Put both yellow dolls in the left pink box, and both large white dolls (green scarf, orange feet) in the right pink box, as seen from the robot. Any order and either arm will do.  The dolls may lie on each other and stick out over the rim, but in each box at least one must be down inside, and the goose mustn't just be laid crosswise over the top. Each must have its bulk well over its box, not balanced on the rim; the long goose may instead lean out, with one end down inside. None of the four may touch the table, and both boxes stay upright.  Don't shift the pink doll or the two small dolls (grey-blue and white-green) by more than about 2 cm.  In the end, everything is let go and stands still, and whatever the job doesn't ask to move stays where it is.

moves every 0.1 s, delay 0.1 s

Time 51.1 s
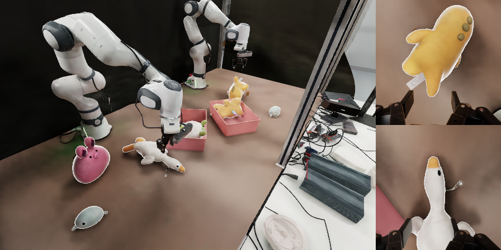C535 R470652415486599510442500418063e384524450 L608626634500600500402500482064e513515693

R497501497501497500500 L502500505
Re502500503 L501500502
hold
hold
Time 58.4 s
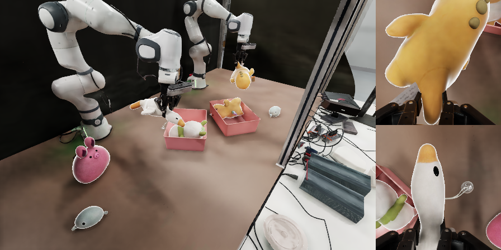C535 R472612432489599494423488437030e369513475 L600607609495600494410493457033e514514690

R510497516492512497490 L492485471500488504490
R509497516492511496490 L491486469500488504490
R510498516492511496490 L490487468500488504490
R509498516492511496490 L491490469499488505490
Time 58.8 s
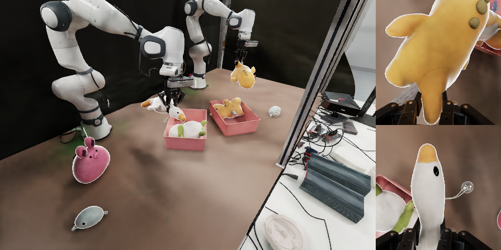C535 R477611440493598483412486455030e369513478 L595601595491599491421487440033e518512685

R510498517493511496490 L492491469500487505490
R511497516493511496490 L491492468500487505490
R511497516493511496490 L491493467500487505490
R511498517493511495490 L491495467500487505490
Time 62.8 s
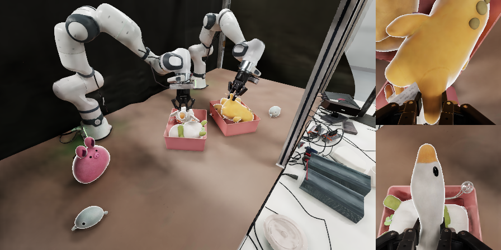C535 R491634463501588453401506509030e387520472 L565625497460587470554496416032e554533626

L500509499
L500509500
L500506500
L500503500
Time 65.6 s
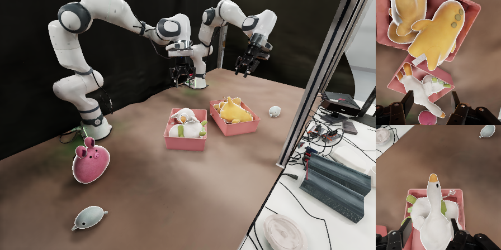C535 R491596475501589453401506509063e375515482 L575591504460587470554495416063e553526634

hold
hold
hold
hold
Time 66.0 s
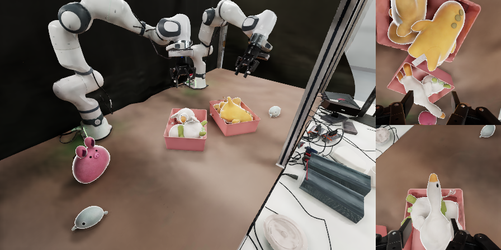C535 R491597475501589454401506509063e375515482 L575591504460587470554495416063e553526634

hold
hold
hold
hold
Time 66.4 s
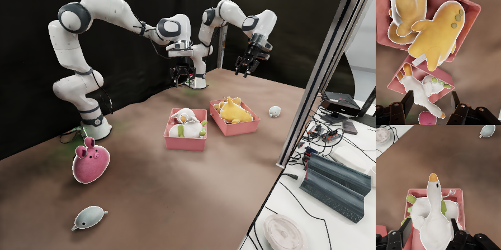C535 R491597475501589454401506509063e375515482 L575591504460587470554496416063e553526634

done
